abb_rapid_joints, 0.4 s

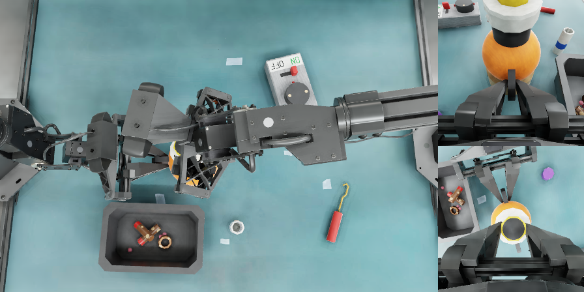R joints 7 22 -15 -11 55 23, -28 76 180, 10 38 -92, 98 -22 1, 31. L joints -10 4 71 -15 -50 3, -32 130 67, 0 -89 -45, -100 -2 4, 10. Camera -151 35 781, 20 -2 -98, 0 -100 2
T_ROB_R: MoveAbsJ [7.0,22.5,-15.0,-11.2,55.0,22.7], vmax, fine, tool0;
T_ROB_R: g_MoveTo 31.3;
T_ROB_L: MoveAbsJ [-10.5,3.6,71.1,-14.6,-49.6,3.0], vmax, fine, tool0;
T_ROB_L: g_MoveTo 9.7;

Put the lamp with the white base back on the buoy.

T_ROB_R: MoveAbsJ [6.9,22.9,-13.5,-11.0,53.0,22.9], vmax, fine, tool0;
T_ROB_R: g_MoveTo 0.0;
T_ROB_L: g_MoveTo 0.0;
